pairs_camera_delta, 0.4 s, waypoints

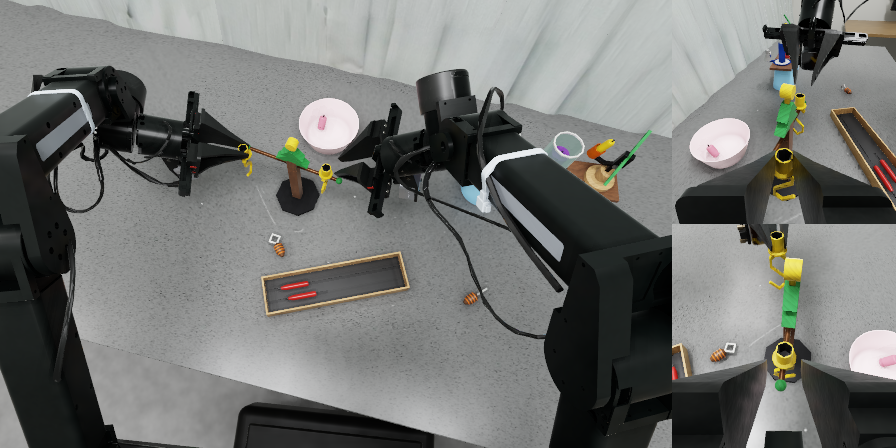R 11 -88 652, -76 6 65, 22 -91 34, 25. L -146 -114 660, 93 10 36, 4 94 -35, 15. Camera 743, 2 -36 -93

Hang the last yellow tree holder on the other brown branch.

R: position x=+0 y=+0 z=+0 rotation rx=+0.1 ry=+0.1 rz=-0.1 grip=+1 | L: position x=+18 y=+3 z=+4 rotation rx=-0.5 ry=+0.9 rz=-0.8 grip=-15
